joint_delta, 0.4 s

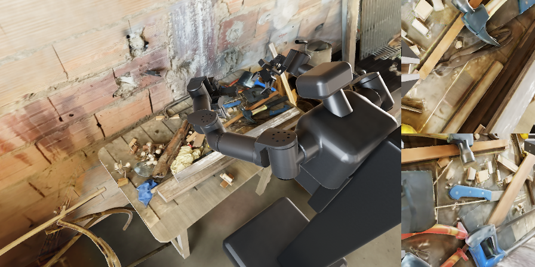R joints -35 -38 32 -76 0 21 70, 540 -223 66, 18 62 -76, 97 -24 3, 107. L joints -66 17 -75 -50 -1 -23 -88, 481 56 83, -33 -27 -91, -63 78 0, 13. Camera -222 693 1175, 49 -35 -80, -57 -82 0

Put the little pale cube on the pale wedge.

L489516499463510524489494
